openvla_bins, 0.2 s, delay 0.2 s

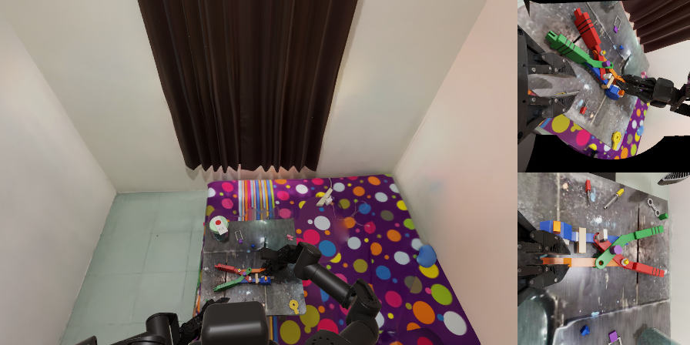R 25 477 1298, -52 58 63, -5 -76 65, 16. L -127 569 1142, 57 -3 82, 68 59 -44, 30. Camera 1335, 2 -65 -76

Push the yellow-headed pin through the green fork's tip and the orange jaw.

128 128 128 128 128 128 0 130 132 130 129 128 125 72
